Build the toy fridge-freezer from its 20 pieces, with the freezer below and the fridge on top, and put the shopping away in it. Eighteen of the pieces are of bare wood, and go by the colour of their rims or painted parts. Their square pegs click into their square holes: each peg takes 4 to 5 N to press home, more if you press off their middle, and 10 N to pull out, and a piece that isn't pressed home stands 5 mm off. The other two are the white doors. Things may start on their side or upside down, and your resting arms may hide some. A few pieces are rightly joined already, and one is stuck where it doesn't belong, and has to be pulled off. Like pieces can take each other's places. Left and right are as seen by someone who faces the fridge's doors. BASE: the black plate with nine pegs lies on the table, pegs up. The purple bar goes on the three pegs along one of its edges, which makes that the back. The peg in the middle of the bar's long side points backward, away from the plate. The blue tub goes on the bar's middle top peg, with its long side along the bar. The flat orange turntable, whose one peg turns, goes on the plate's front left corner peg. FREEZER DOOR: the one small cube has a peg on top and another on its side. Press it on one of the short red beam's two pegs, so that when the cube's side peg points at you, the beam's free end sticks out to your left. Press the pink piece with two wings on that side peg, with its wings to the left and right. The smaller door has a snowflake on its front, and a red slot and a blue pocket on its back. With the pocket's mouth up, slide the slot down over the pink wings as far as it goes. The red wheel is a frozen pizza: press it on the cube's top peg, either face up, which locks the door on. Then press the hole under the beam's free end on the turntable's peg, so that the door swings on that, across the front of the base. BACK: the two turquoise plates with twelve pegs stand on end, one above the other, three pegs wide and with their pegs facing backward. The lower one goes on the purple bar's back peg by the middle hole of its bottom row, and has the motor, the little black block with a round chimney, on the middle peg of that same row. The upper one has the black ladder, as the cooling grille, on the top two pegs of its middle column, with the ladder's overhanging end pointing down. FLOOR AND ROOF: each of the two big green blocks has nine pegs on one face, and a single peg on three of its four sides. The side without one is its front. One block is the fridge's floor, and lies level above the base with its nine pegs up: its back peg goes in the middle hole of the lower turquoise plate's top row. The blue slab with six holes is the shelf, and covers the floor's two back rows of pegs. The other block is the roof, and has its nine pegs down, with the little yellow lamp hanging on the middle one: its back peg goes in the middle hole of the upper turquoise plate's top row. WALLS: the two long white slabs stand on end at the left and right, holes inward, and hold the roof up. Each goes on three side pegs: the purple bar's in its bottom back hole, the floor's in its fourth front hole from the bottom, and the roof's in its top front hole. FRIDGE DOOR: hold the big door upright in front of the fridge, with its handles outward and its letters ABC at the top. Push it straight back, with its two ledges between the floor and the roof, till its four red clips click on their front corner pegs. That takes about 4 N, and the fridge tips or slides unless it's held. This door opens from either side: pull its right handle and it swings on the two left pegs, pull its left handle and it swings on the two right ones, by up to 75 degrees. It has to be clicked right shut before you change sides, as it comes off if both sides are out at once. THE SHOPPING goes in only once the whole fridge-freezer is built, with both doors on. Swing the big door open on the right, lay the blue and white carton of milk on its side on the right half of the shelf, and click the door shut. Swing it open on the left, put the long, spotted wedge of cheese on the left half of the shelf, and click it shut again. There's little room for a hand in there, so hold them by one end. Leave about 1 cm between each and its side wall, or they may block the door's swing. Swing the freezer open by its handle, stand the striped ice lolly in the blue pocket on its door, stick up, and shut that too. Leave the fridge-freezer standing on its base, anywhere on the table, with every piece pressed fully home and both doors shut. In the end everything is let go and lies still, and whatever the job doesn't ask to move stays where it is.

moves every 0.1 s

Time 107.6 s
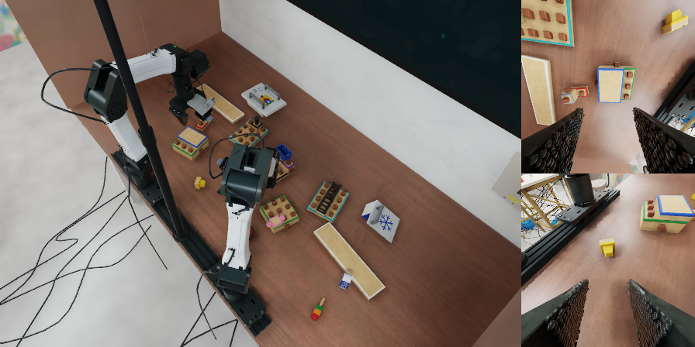C554 R466757426420554525533506594052 L438731478501600500445500417068

R481499511508486504500
R480502511506486504500
R482502508505488504500
R485499508505492504500
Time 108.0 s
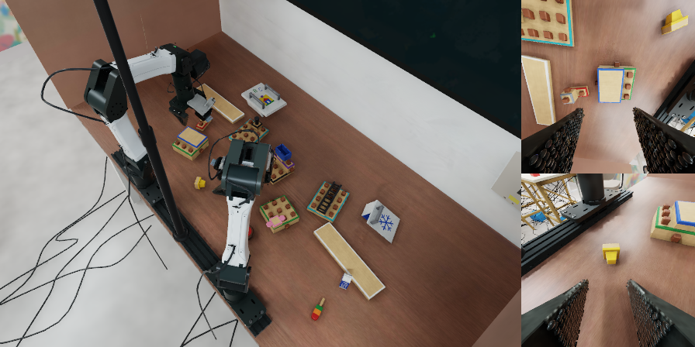C554 R461759428417553516520502598052 L438731478501600500445500417068

R487497508505495504500
R487496507503497504500
R488496507503498504500
R488496507502498504500
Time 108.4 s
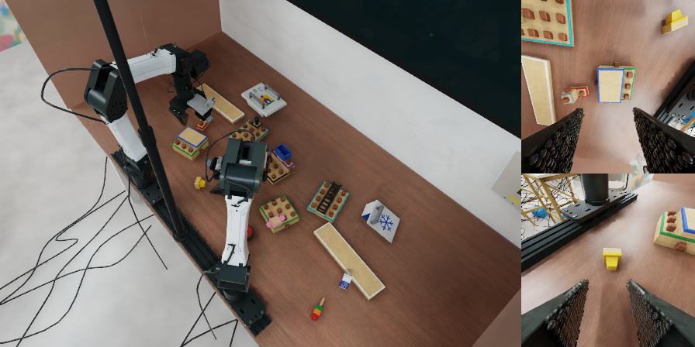C554 R458760429416553514516499599052 L438731478501600500445500417068

R488497506500499504500
R490498505499499504500
R493497504499500504500
R495496504499501504500
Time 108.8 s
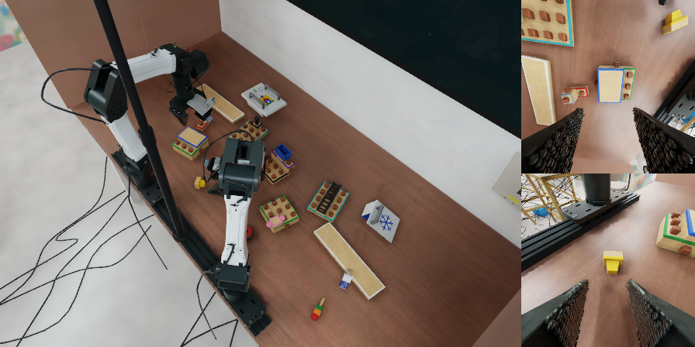C554 R456760429416552513515498599052 L438731478501600500445500417068

R496495505499501504500
R496495503499501504500
R496495503499500504500
R496495502499500504500
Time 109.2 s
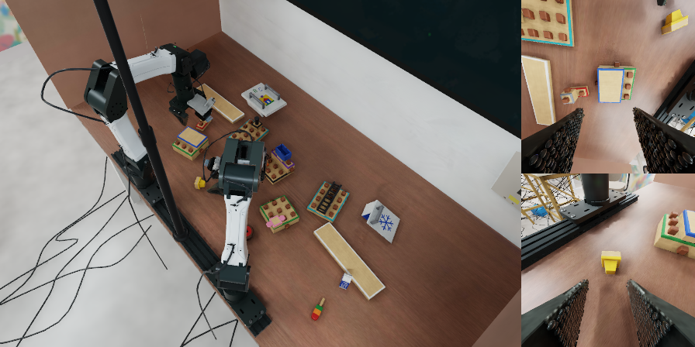C554 R456760429416552514515497599052 L438731478501600500445500417068

R496495502499500504500
R496495503499500504500
R496495502499500504500
R496495503499500504500
R496495503499500504500
R496495503499500504500
R496495503499500504500
R496495503499500504500
R496496502499500503500
R497497501
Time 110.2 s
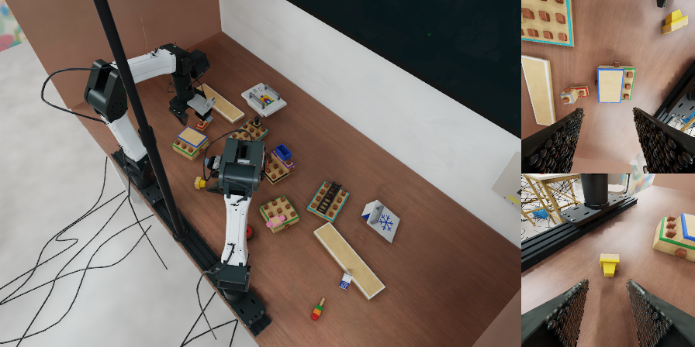C554 R455759430415551514515498599052 L438731478501600499445500417068

R498498500
hold
hold
R496497502500502501500
R493496502501503501500
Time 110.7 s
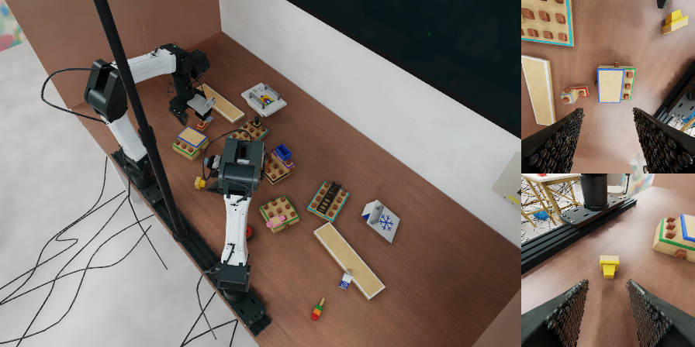C554 R454759431415550515516497599052 L438731478501600499445500417068

R490496500500504501500
R490498495498505502500
R488500495497504501500
R487501496497503501500
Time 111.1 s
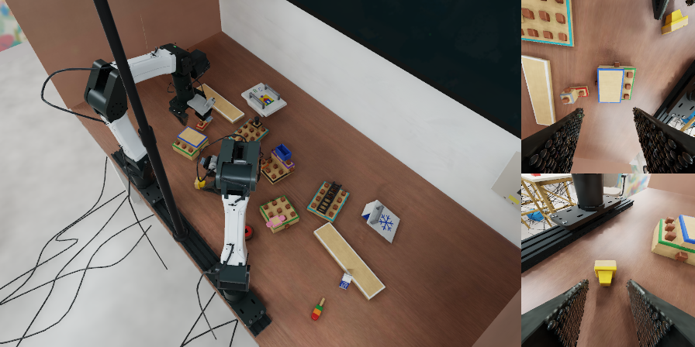C554 R451761432415549518519496598052 L438731478501600499445500417068

R487502496497502501500
R490504494497502500500
R493505494496502500500
R494506494497501499500
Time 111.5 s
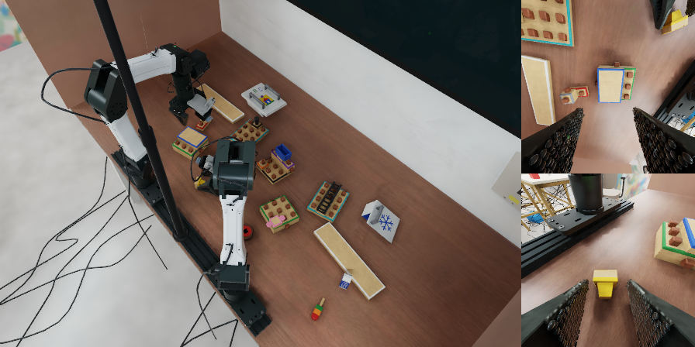C554 R447761433414548518519497598052 L438731478501600499445500417068

R495506495
R495508494
R495510494497501499500
R497510494497502499500
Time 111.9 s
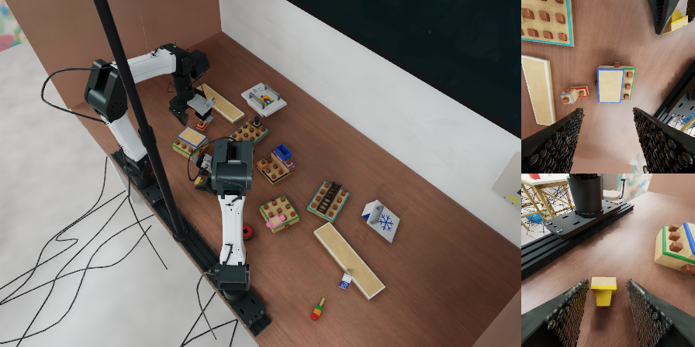C554 R445761434414547519519496598052 L438731478501600499445500417068

R498510494497502498500
R500510493496502498500
R500510493496501498500
R501510493497501498500
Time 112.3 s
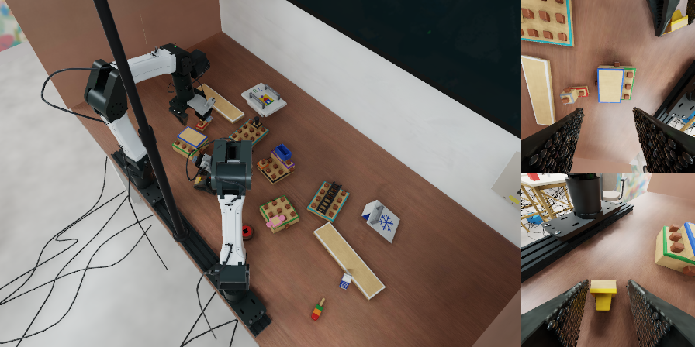C554 R444761434414547519519497598052 L438731478501600499445500417068

R502510493498501498500
R502509493498501498500
R502509493498501498500
R502509493498501498500
R502509493498501498500
R502509493498501498500
R502508495498501498500
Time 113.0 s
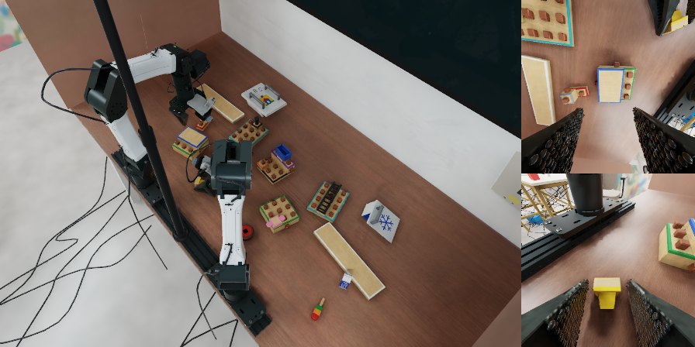C554 R444762433414548518520498598052 L438731478501600499445500417068

R501505497
R501503499
R501502499
hold
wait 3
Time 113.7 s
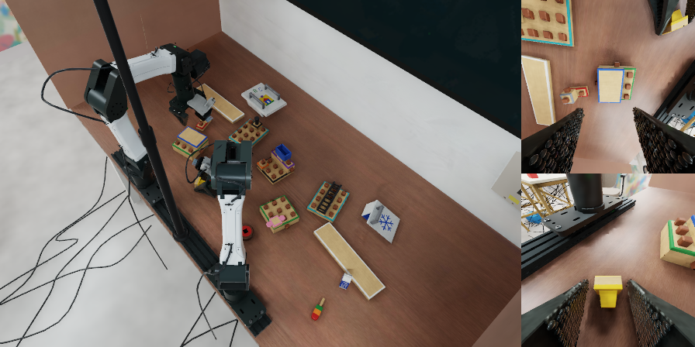C554 R444763432415549518520498598052 L438731478501600499445500417068

R500501499499500500460
R500501499499500500460
R500501499499500500468
R500501499499500500470
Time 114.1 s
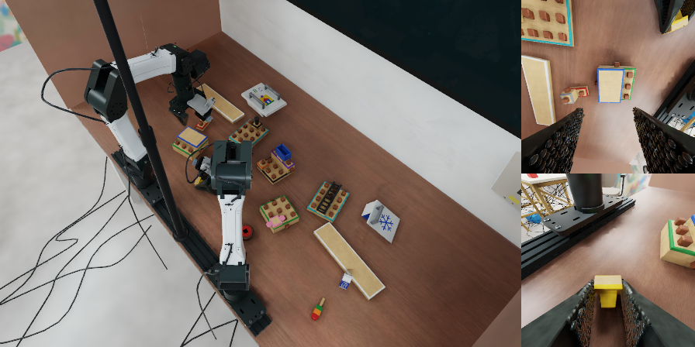C554 R444763432415549518520498598031 L438731478501600499445500417068

R500501499499500500470
R500501499499500500470
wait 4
R502487504502501499490
R504473508504501499490
R509466506502503496490
R514460507502504493490
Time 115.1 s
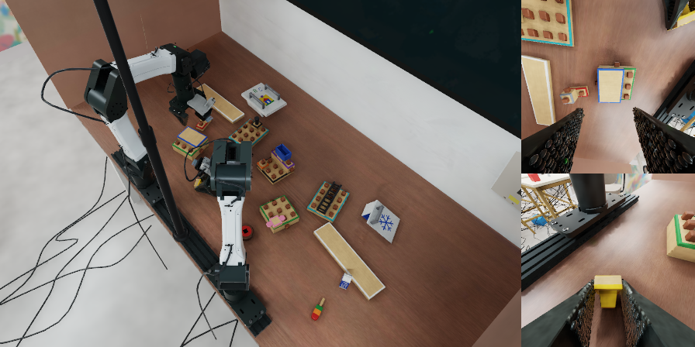C554 R445762429416552515521506598031 L438731478501600499445500417068

R522461508502506489490
R530467508501508485490
R536474507499509481490
R538478505498509479490
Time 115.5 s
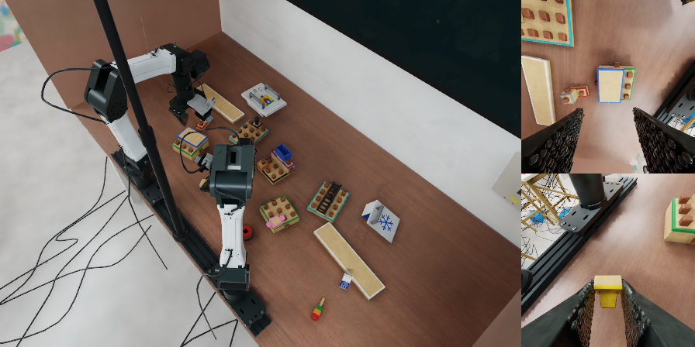C554 R452757425425565513529515595031 L438731478501600499445500417068

R539479506498510479490
R541479505498510478490
R541479504497511478490
R541479504497510478490
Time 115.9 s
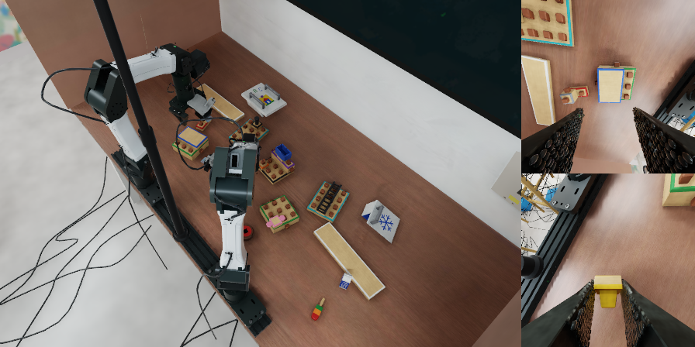C554 R461755421438578509538520590031 L438731478501600499445500417068

R542479503497511478490
R543479503496511478490
R543479501496511477490
R543479502496511477490
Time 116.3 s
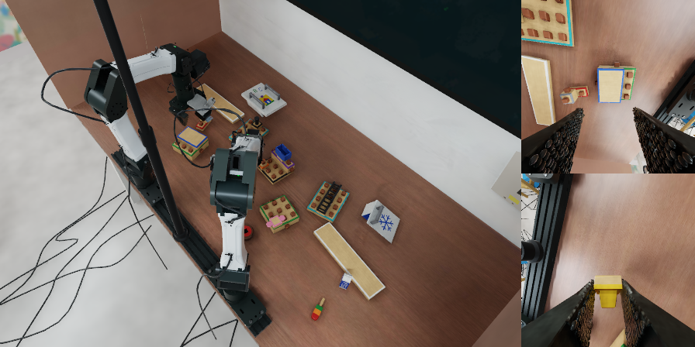C554 R472754417456590501550523583031 L438731478501600499445500417068

R543480500495511477490
R544481499494511477490
R544482498494511477490
R544483497493511477490
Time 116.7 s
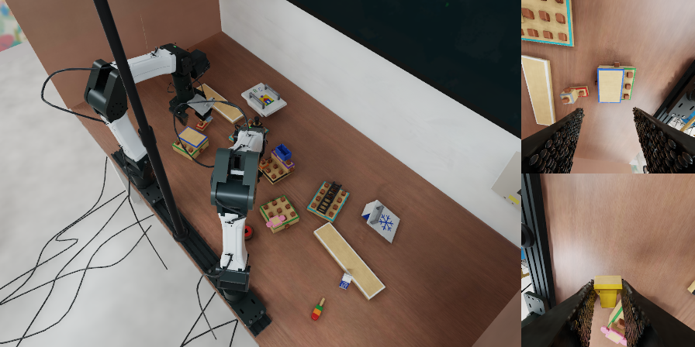C554 R482752412475596491562523575031 L438731478501600499445500417068

R544484496493511477490
R544486496492511477490
R544488495491511477490
R544488494491511477490
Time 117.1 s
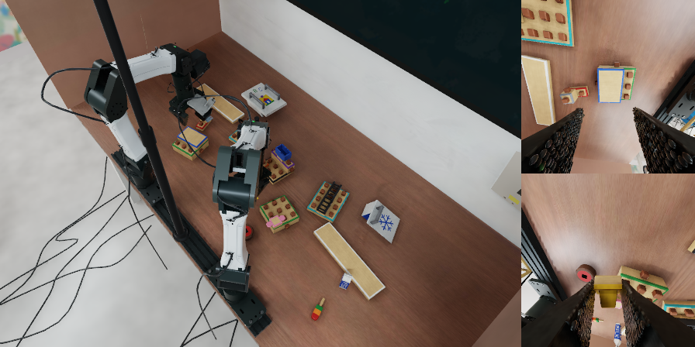C554 R494749407495597477574519564031 L438731478501600499445500417068

R544487494492511477490
R544486494492510476490
R542487495492509477490
R539489496494508479490
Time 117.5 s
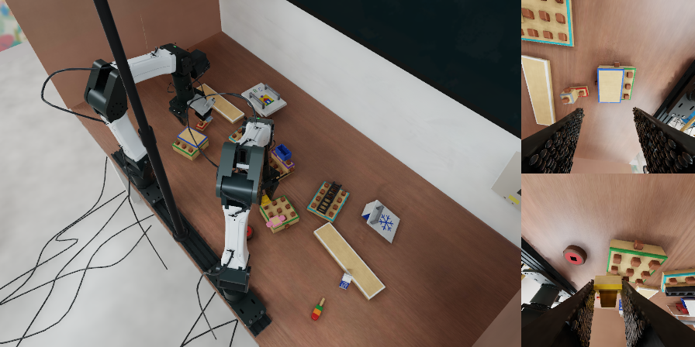C554 R503747403509593465582513556031 L438731478501600499445500417068

R535490498496507482490
R526490501499505487490
R520494503500503490490
R516498504501502493490
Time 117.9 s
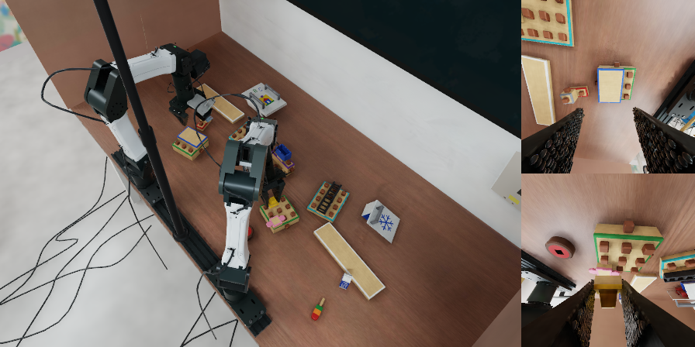C554 R509747401518589458586506550031 L438731478501600499445500417068

R515500503501502494490
R514501503501501495490
R513502503501501495490
R512503503501501495490
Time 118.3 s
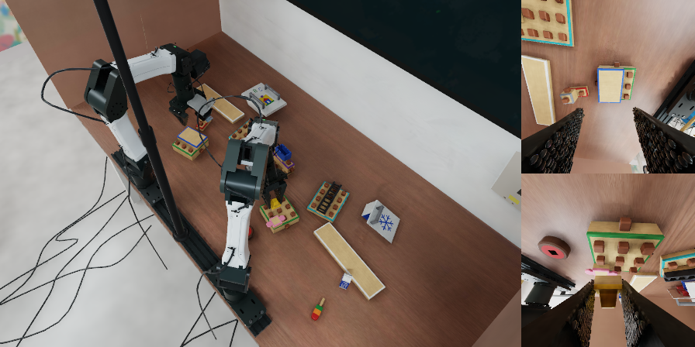C554 R511749400520587456587505549031 L438731478501600499445500417068

R512504502501501495490
R511502502501501496490
R510500501501500497490
R508499500501500497490
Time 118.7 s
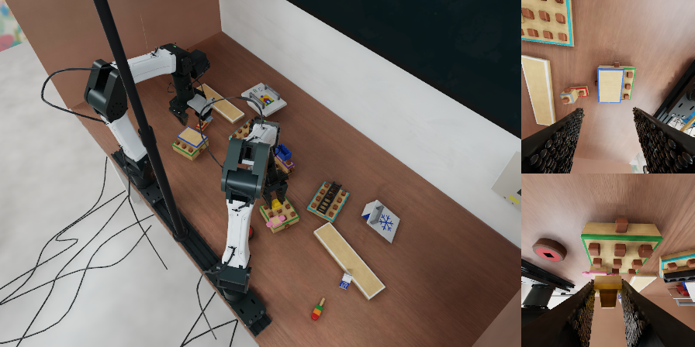C554 R512750401521587455587504548031 L438731478501600499445500417068

R508498501501500497490
R508498501501500497490
R508498501501500497490
R507498501501500497490
R507498501
R506498501
R506499501
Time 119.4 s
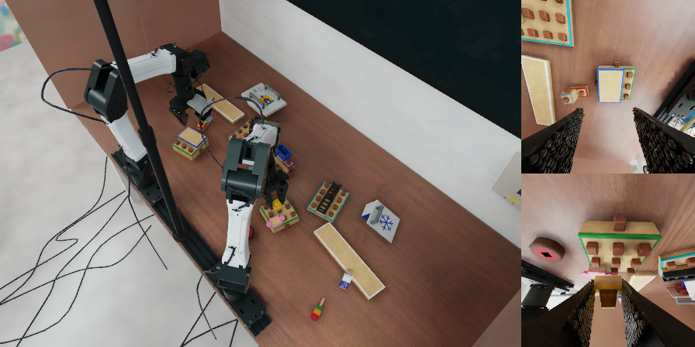C554 R513750400522587455587503549031 L438731478501600499445500417068

R505499501
R504499501
R503499501
R503499501
R503499501
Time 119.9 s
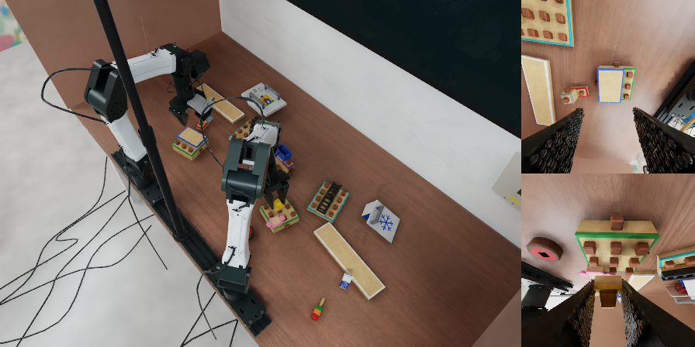C554 R514750401523587455587502548031 L438731478501600499445500417068

R502499501
R502499501
hold
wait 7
R499502501500499499490
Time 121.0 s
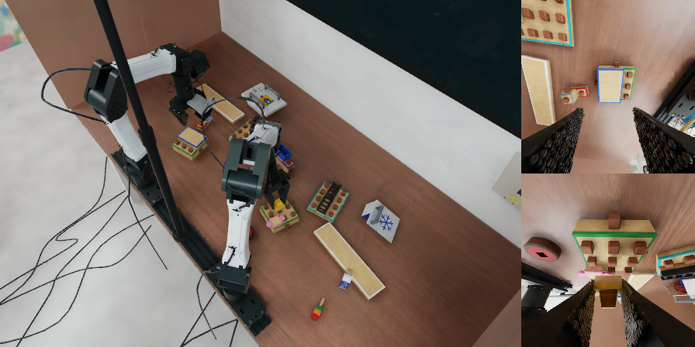C554 R514750401523587456588501548031 L438731478501600499445500417068

R499505502499499498490
R499505501
R499507499
R500508499
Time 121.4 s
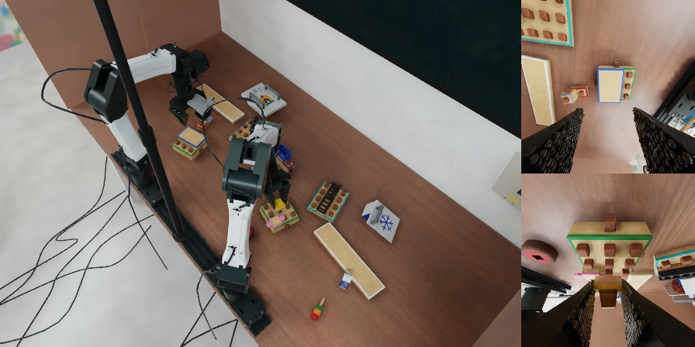C554 R515750401525586456587499548031 L438731478501600499445500417068

R500508498
R499509497
R499510496497500501490
R499509495497500501490
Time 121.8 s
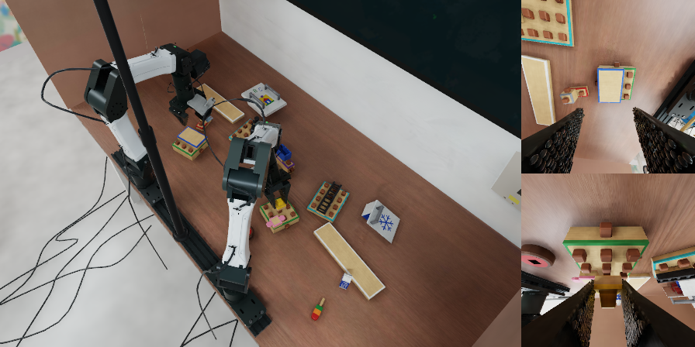C554 R515752402525587457587498549031 L438731478501600499445500417068

R499509494497500501490
R498507494497500501490
R498506494497500501490
R498505495497500501490
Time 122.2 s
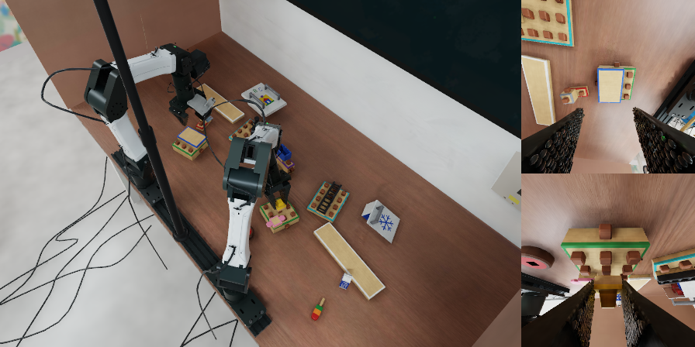C554 R516753402525587457587498548031 L438731478501600499445500417068

R498505495497500501490
R498505495497500501490
R498504495
R498504495
R498503495
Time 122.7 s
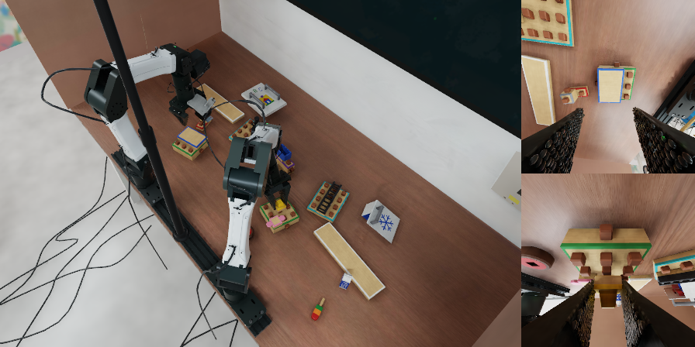C554 R515753402525586456587499548031 L438731478501600499445500417068

R498503495
R498503496
R498503496
R498502496
R498502496
R498502496
R498502496
R498502496
R499502496
R499502497
R499501499
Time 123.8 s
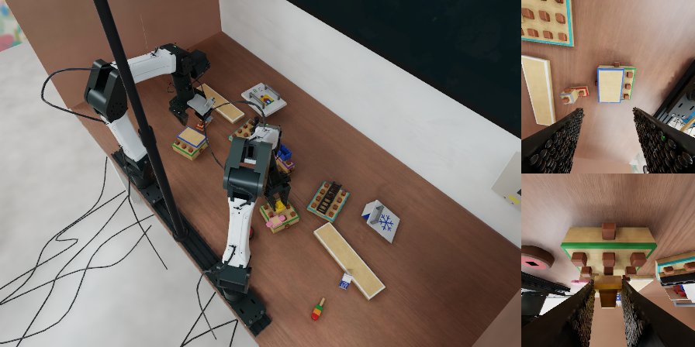C554 R515754401525586455588500548031 L438731478501600499445500417068

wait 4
R500501499
R500503498
R500503498
R500503499
R501503501
R501503501
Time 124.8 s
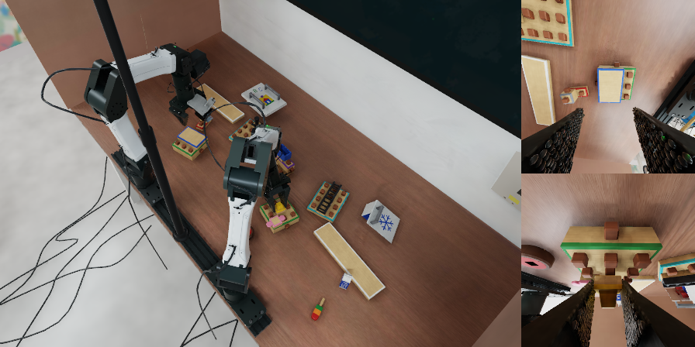C554 R515755401525586454587501548031 L438731478501600499445500417068

R501503500
R501503500
R501503500
R501503501
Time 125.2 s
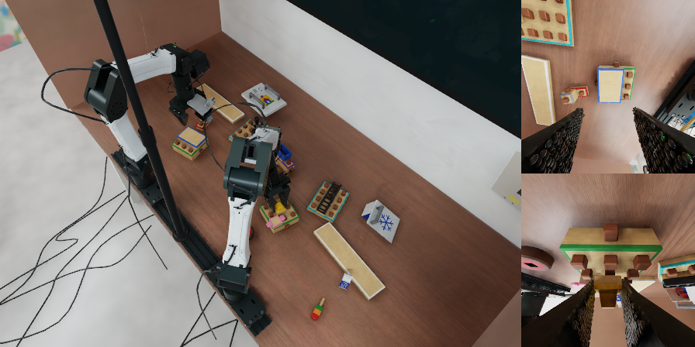C554 R515755401525586455587500548031 L438731478501600499445500417068

R501503501
R501503502502500500490
R501502501
R501502500501500500490
R501502498
R501502498500500500490
R500503500
R500504501502500501490
R500505501
R500504499500500500490
R500504499
R500504499
R500504499
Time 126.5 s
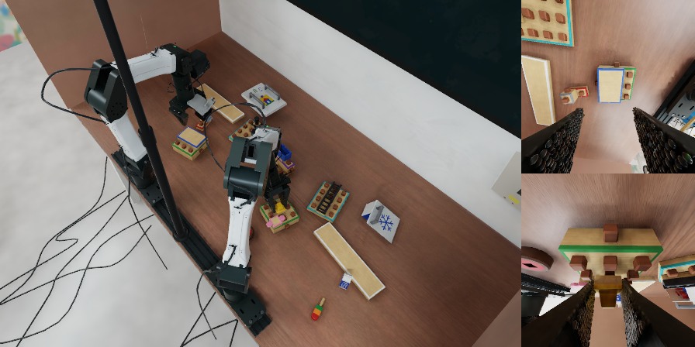C554 R515755401525585454587500549031 L438731478501600499445500417068

R500504499
R499504499
R499504499
R499504500
R499504500
R497504504502500501490
R495504508504500501490
R495504508504500501490
R496503507504500501490
R499503506504500501490
R502503505503500500490
R497504507504500501490
R492505508504500503490
R492505508504500503490
R493504508505500503490
R499503507504500501490
R502503506503500499490
R502503506503500499490
R500503507504500500490
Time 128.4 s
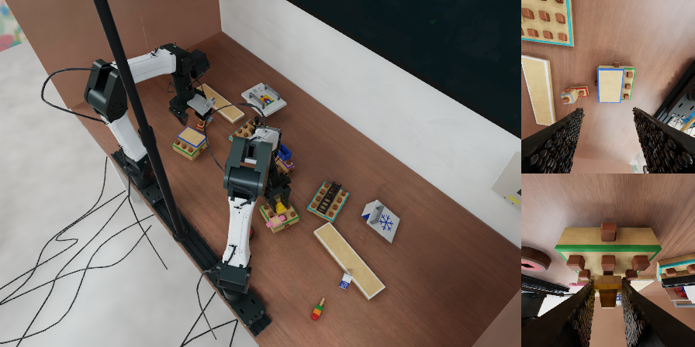C554 R516755401526585455587499549031 L438731478501600499445500417068

R500503507504500500490
R497504507504500501490
R494504508505500502490
R492505509505500503490
R495504508505500502490
R499504508504501501490
R499503507504501501490
R498503508504500501490
R498504508505500501490
R498504508505500501490
R497504508504500501490
R497504507504501502490
R497504507504501502490
R497504507504500502490
R492502508505500503490
R487501509505500505490
R488501509505500504490
R490501508505501504490
R491501509506501504490
R492501511506501503490
R490501508505501504490
R488502506504501505490
R488502506504501505490
R488502506504501505490
R490502509505501504490
R491501511506501503490
R491501511506501503490
R491501511506501504490
R489502509505501505490
R487502507504502506490
R487502507505502506490
R488502508505501505490
R488502510506501505490
R488502510506501505490
R488502510506501505490
R488502509506501505490
R488502509506501505490
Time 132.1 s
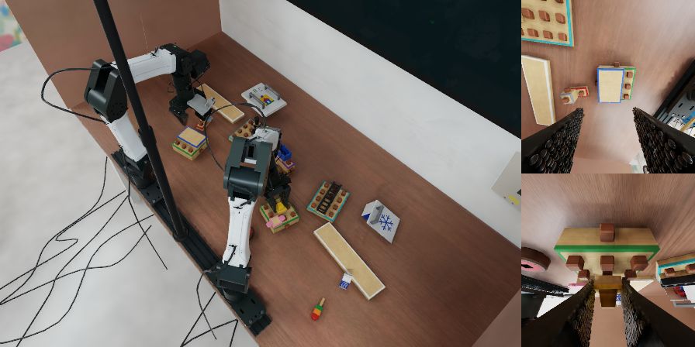C554 R516755401526585455587499549031 L438731478501600499445500417068

R488502509506501505490
R488502509505501505490
R491499507504501504490
R493497506503500503490
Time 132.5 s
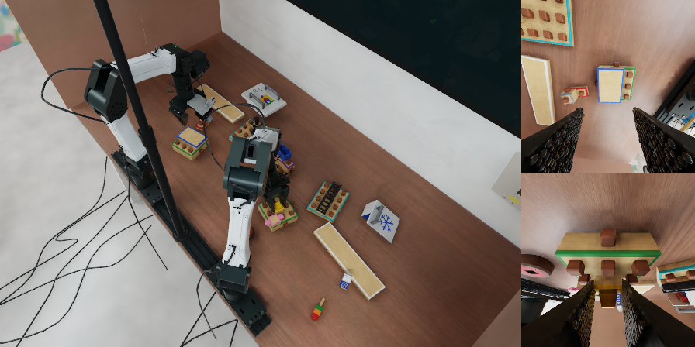C554 R514757402524587458588499548031 L438731478501600499445500417068

R494497505503500502490
R494497505503500502490
R494497505503500502490
R494497505503500502490
R494497505503500502490
R494497505503500502490
R495497505503500502490
R496497504
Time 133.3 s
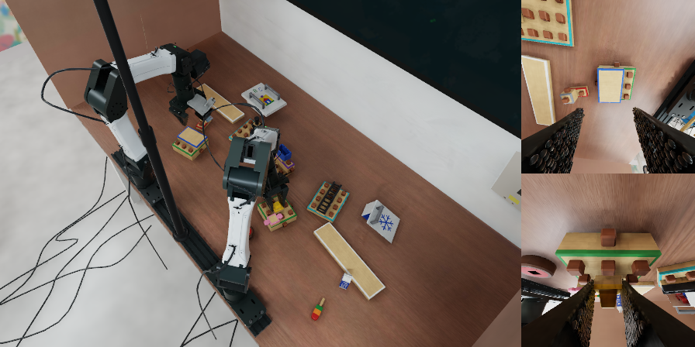C554 R514757403523588458588500548030 L438731478501600499445500417068

R497497503
R498497503
R498497503
R498497503
R498497503
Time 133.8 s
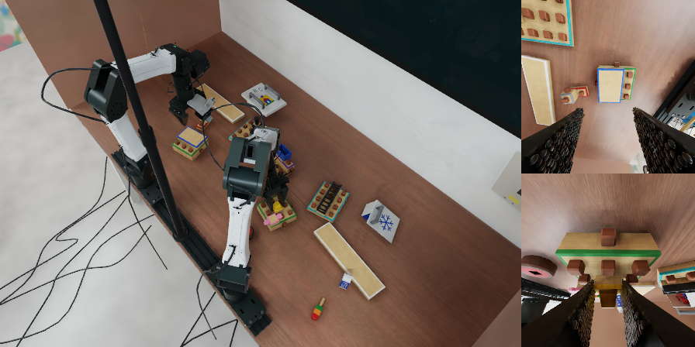C554 R513757403523588458588500548030 L438731478501600499445500417068

R498497503
R499497503
R501497502
R502498501
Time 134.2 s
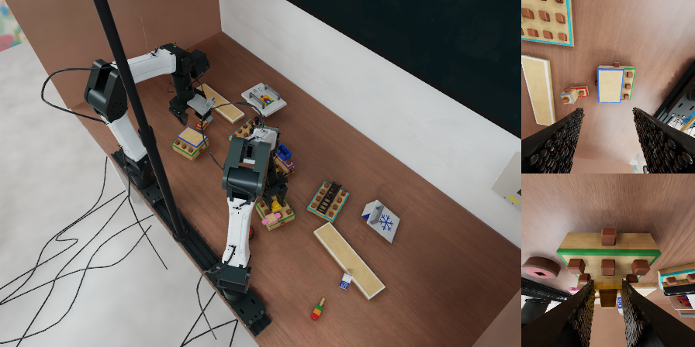C554 R512757403521589459588501548030 L438731478501600499445500417068

R503497501
R503497501
R500504500497500499490
R497509499495500499490
R497510499495500499490
R497512498495501500490
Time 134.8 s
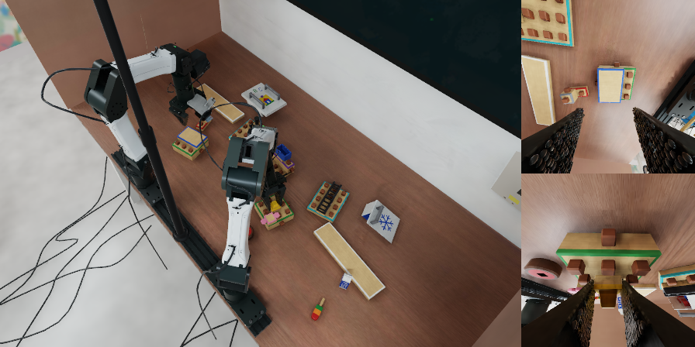C554 R511757404522589459588501548030 L438731478501600499445500417068

R497513498495502501490
R496514497495502502490
R495515497495502503490
R496514497495501503490
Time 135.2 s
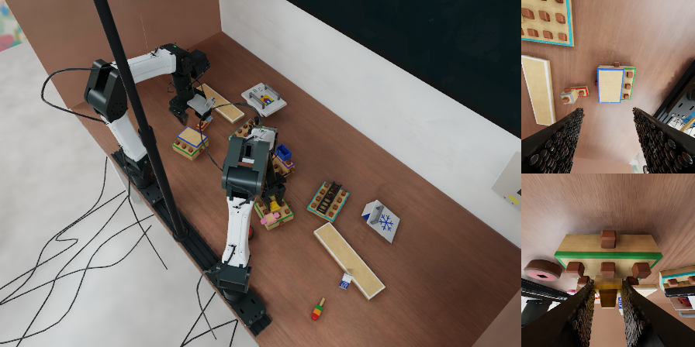C554 R511758404522589459588501548030 L438731478501600499445500417068

R496513497496501503490
R496513497496501502490
R497512497496501502490
R500508497496500500490
R503504498496500499490
R504501499497499498490
R506499499497499497490
R506499499497499497490
